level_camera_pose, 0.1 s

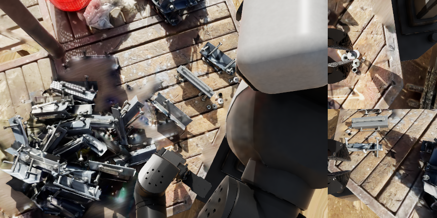R 267 1047 505, -26 87 -43, 54 50 68, 18. L 36 1124 -22, 9 99 -8, -59 -2 -81, 20. Camera 1165, 0 99 17, 100 0 0
R567762376474587457554550568018 L509781245509599492441498419020

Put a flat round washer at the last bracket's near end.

L514780253507600494440500420000
